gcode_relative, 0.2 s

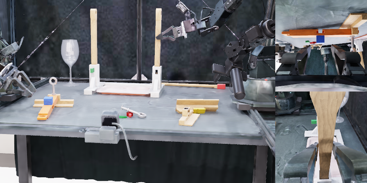R 215 -102 231, 5 97 -24, 100 -5 0, 20. L -163 283 70, 18 -85 -50, 98 14 12, 47. Camera -1398 -212 321, 97 12 -19, 12 -99 1

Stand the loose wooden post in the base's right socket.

T1 G91 G1 X0.6 Y0.5 Z3.8 A0.5 B-0.2 C-0.2 S34.4
T2 G91 G1 X0.0 Y0.0 Z0.0 A0.0 B0.0 C0.0 S48.3
